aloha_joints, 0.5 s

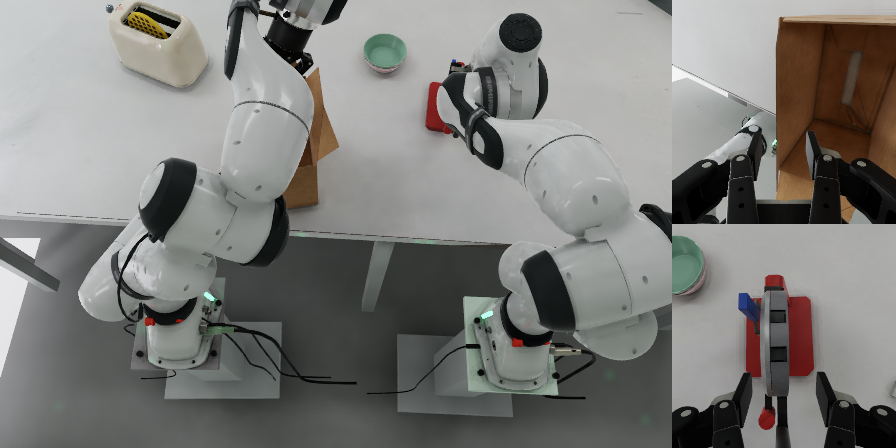R joints -20 -32 38 -147 17 145 15, 477 -257 195, 45 -1 -90, -12 -99 -4, 56. L joints 59 -41 -74 -99 -16 68 -20, 367 196 285, -26 41 -88, 19 -87 -46, 41. Camera -313 19 1129, 41 2 -91, 6 -100 1
[1.029, -0.720, -1.293, -1.726, -0.283, 1.195, -0.342, 0.47, -0.349, -0.554, 0.670, -2.563, 0.291, 2.529, 0.270, 0.64]

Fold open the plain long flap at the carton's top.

[0.955, -0.687, -1.220, -1.840, -0.290, 1.241, -0.287, 0.48, -0.350, -0.512, 0.673, -2.547, 0.292, 2.563, 0.269, 0.63]
